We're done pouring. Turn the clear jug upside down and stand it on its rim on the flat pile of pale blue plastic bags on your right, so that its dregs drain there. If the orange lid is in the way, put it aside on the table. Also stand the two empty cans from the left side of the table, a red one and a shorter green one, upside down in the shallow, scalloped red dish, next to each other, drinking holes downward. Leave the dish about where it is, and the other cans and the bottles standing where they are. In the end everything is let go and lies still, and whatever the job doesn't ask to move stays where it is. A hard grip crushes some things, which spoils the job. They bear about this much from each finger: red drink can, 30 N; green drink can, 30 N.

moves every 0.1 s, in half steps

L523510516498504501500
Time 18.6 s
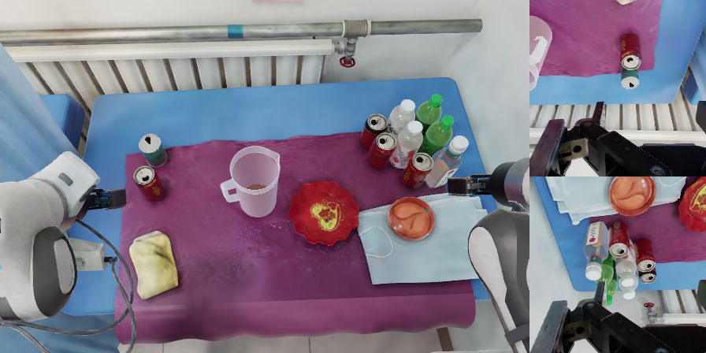C564 R602689338497589545400499495088e594644189 L420686332499587550400501497088e442645183

L544522531496510501500
L567532546492514500500
L583536558492518500500
L590538562490518498500
L592536564490518498500
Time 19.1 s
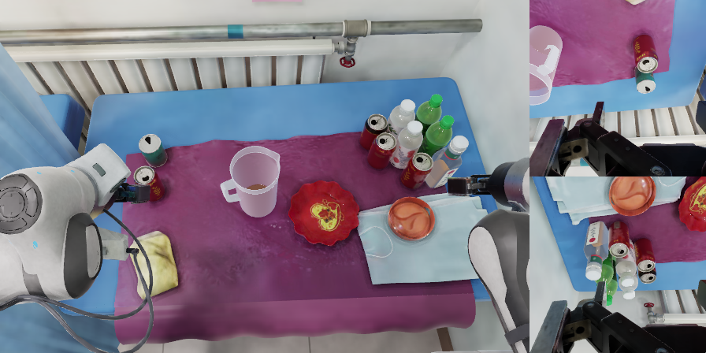C564 R602689338497589545400499495088e594644189 L430693339501589546400498506088e438639189

L590532564490516498500
L587526566491516496500
L570514553491512496500
L572514554491512496500
L575516556493514496500
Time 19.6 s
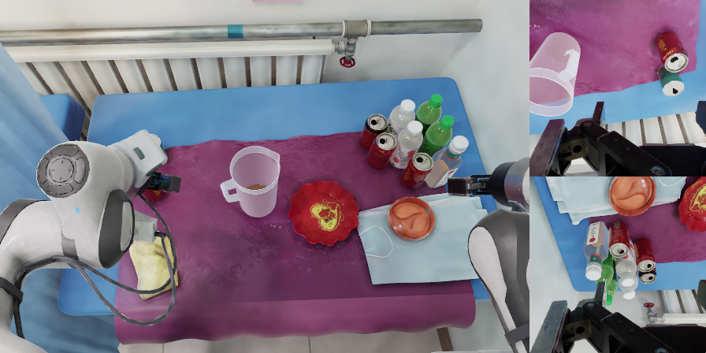C564 R602689338497589545400499495088e594644189 L442699347505591540401498516088e435629202

L584520561493516496500
L572516552493512496500
L574520554493514496500
L577520559493514494500
L584522563493516494500
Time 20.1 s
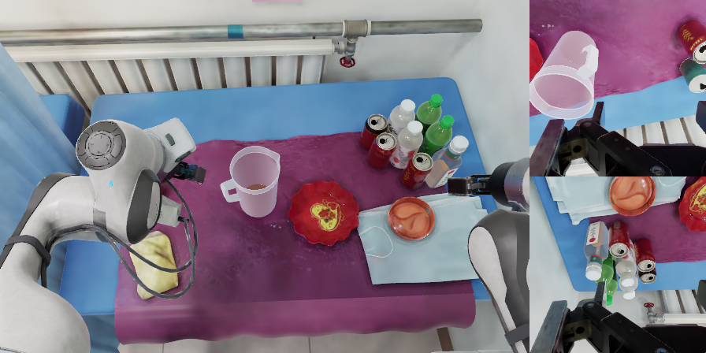C564 R602689338497589545400499495088e594644189 L454705355508593536403499524088e434623215

L572518554493514496500
L573520556493516496500
L577522559493518496500
L584524563493520494500
L570518551495518495500
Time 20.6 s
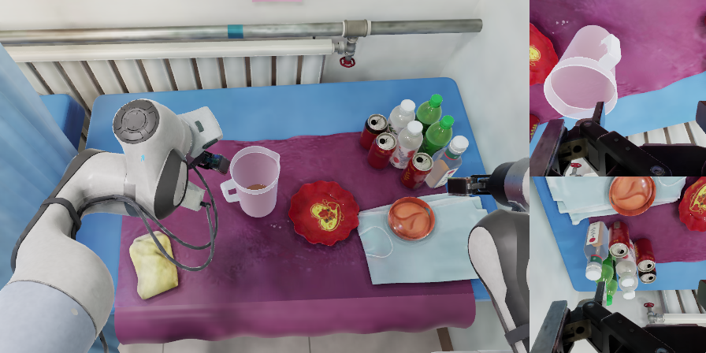C564 R602689338497589545400499495088e594644189 L466710363512594531405501532088e435619230

L566526552495516497500
L560528549495514497500
L559528547495514495500
L549520538497512495500
L538520531499510496500
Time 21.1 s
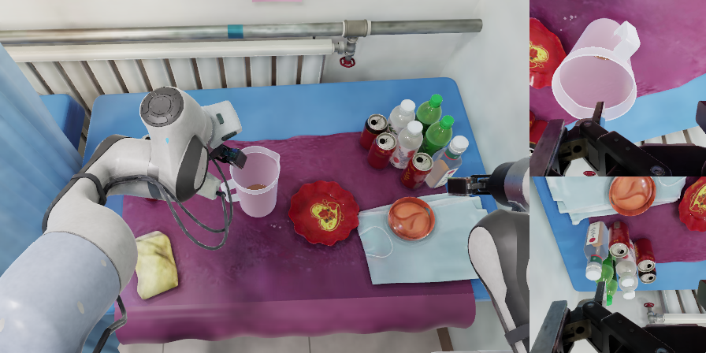C564 R602689338497589545400499495088e594644189 L474717369514595527408502538088e438617242

L529520525499508496500
L524518520501506496500
L523516518501504496500
L523512518501504496500
L522506513501504496500
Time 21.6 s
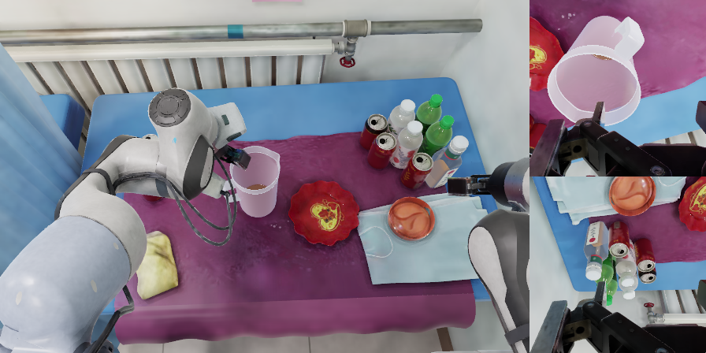C564 R602689338497589545400499495088e594644189 L476721371514595527408502539088e439617247

L520506513501504496500
L520508513501504496500
L520510513501504496500
L518508512501504496500
L518504510499504496500
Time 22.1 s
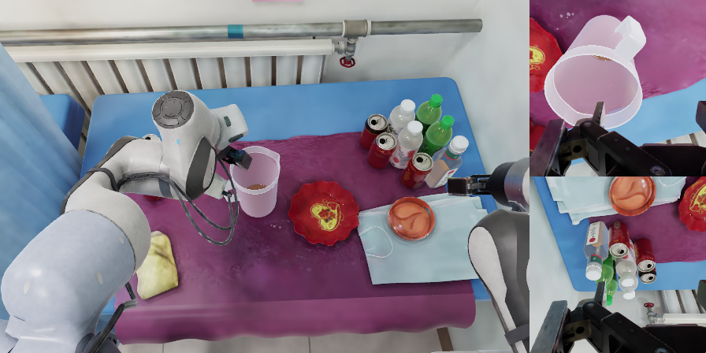C564 R602689338497589545400499495088e594644189 L476724372514595527408502539088e440618249

L516500510501504496500
L516496510501504496500
L516492510501504496500
L517492508501504496500
L517492508501504496500
L517494508501504496500
L517494508501504496500
L517494508501504496500
L517494508501504496500
L517494508501504496500
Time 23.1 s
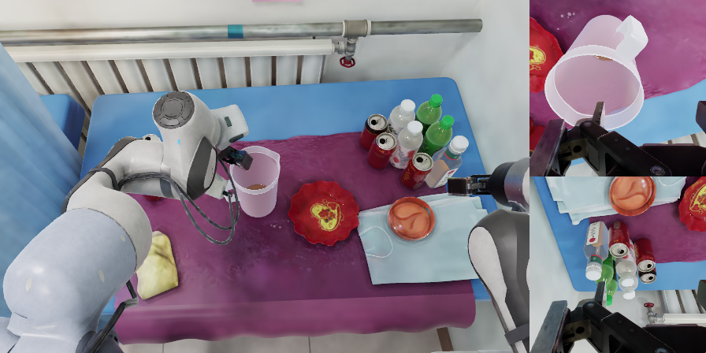C564 R602689338497589545400499495088e594644189 L477724372514595527408503540088e440618250

L513494507
L508496508
L503498505
hold
hold
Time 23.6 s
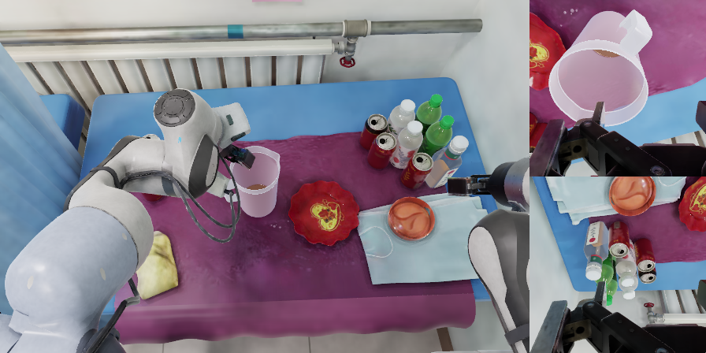C564 R602689338497589545400499495088e594644189 L478724373516595527409503541088e440618251

hold
L503520507500500498476
L505542514500500498476
L506562518500502500476
L508576520498502500494
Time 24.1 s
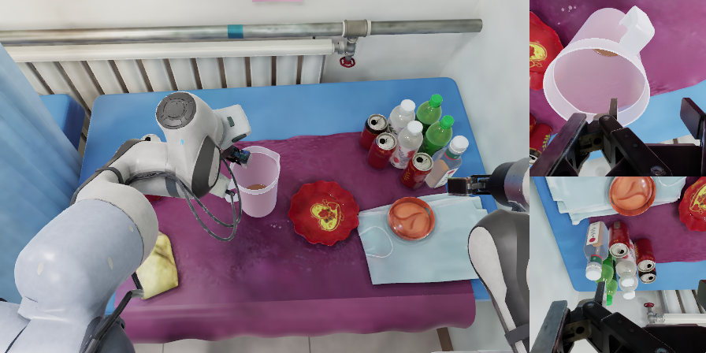C564 R602689338497589545400499495088e594644189 L479728375516595527409504541064e441618254

L506572518
L507562516
L503542513
L504526511
L503512507
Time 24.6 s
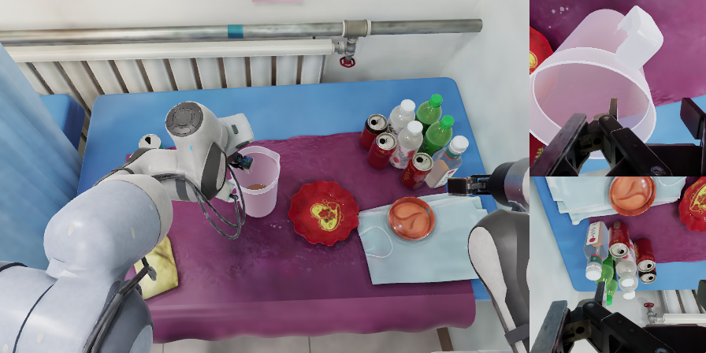C564 R602689338497589545400499495088e594644189 L480739377517595526409505542064e444620263

L501504504
L501500502502500500460
L500498500502500500460
L500498500502500500460
L500500500500500500460
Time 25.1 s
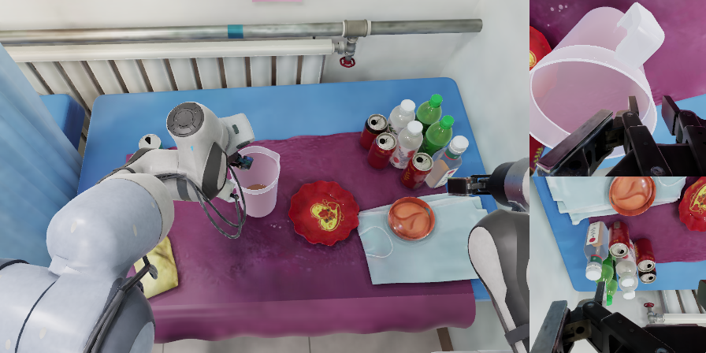C564 R602689338497589545400499495088e594644189 L480740378517595526409504542027e444620264

L498500500500500500471
L499500498500500500477
L499500498500500500491
hold
hold
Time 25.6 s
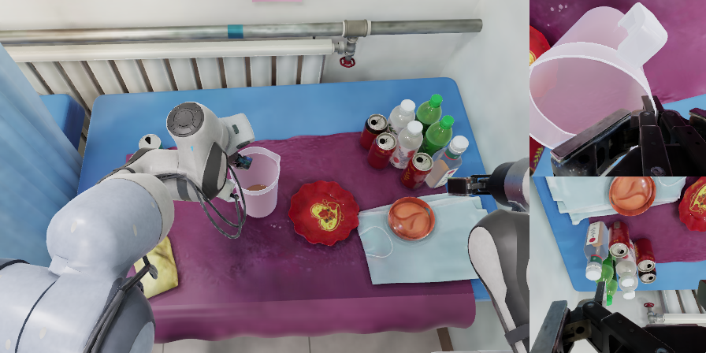C564 R602689338497589545400499495088e594644189 L480740378517595526409504542005e444620263

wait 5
R489506504494504507500 L499480498
R477514509490508516500 L499462498
R464522514484512525500 L500432498500498498496
R455526518478516532500 L501404494500494498496
R457520519479514530500 L502402490500492498496
R449518523476516533500 L506412481498476491496
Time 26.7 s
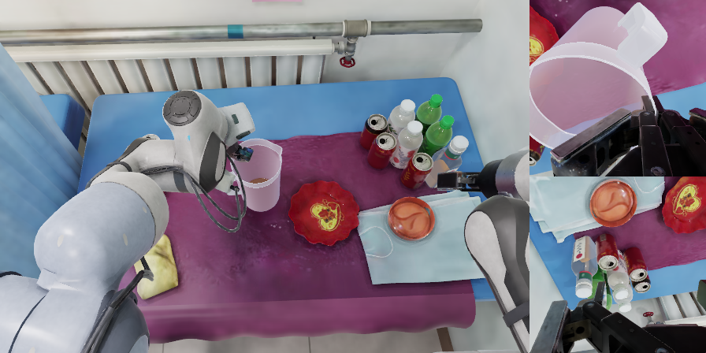C564 R596694339489591539401486504088e595639195 L482730379518595527409506540005e443619260

R443520526473518539500 L510430476497462487496
R432526529470524540500 L515454471496452483496
R425532532466526541500 L520472468496448481496
R420538537466528539500 L523484462495446478496
R417540538466530539500 L521486462497446479496
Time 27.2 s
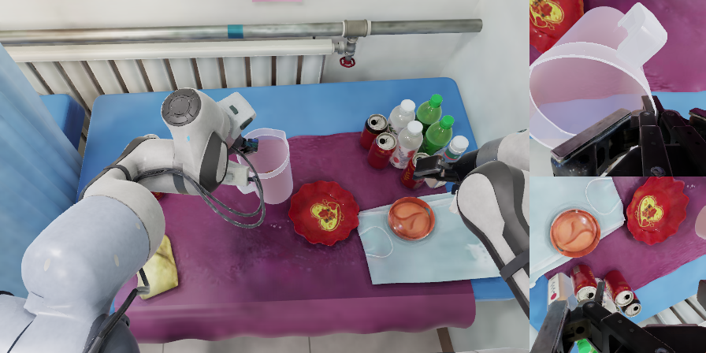C564 R584701344471592526409465523088e598630207 L486724377521593530403518514005e442618254

R439526531475522529500 L512486468499460485496
R443522532481522530500 L512484468500460484496
R440520535483522537500 L512482468498456481496
R437520535485522546500 L514482464497450477496
R437522535486520550500 L517482463497446477496
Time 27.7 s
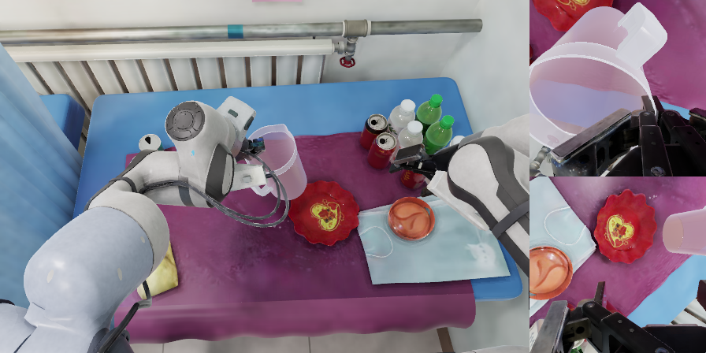C564 R573708348454587519423450540088e600624219 L490724374524591533405530488005e442618251

R441524533486518552500 L515482462497446477496
R445526532487514555500 L515480462496446474496
R452524530489510555500 L513480464496446474496
R456522529492508554500 L510480465496446474496
R462518524492504554500 L510482467496446474496
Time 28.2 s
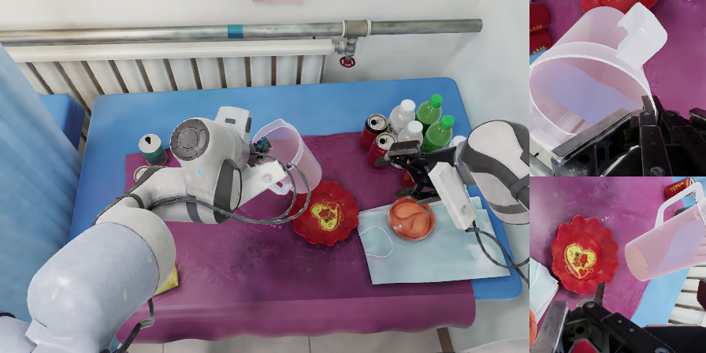C564 R564713352428567518449431551088e605621231 L496723370528589537420543458005e442618247

R464512520492498554500 L510482467496446474496
R469506519493496556500 L508482467494446474496
R472502522493494556500 L508482467494446474496
R475502527494494554500 L507480469494448474496
R475506529494494554500 L507480469494448472496
